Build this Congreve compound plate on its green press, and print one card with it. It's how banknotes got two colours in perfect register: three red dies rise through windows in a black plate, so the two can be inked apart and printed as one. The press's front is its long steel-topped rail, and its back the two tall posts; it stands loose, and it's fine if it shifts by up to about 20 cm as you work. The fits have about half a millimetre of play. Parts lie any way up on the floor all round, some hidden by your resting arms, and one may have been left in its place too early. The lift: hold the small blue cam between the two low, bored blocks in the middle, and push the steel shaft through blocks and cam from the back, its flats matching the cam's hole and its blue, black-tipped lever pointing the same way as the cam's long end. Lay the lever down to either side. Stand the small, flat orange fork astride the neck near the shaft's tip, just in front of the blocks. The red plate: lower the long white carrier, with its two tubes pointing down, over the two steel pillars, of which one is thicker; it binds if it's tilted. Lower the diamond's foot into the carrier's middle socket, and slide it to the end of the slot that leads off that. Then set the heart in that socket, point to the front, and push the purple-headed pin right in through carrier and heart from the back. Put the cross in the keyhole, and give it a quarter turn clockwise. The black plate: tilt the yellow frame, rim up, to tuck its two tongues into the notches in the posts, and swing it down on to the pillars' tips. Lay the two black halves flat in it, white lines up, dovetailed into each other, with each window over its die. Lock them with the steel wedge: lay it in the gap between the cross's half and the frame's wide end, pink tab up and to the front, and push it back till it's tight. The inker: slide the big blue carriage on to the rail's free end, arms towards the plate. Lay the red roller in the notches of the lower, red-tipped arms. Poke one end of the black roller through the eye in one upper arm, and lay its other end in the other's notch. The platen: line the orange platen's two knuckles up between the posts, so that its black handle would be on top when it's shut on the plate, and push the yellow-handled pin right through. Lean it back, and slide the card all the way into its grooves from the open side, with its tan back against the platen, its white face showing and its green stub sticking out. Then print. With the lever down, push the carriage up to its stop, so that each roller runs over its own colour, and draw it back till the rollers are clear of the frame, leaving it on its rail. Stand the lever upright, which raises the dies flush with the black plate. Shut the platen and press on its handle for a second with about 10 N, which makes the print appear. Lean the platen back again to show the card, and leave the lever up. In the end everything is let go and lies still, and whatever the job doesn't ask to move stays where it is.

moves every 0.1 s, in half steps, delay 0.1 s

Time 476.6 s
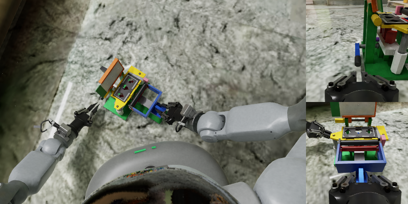C576 R503786316440570538553500585022e617672286 L437811327547548574585500447011e396699222

R525474486
R527472487
R515454509499492496500
R502438533497484493500
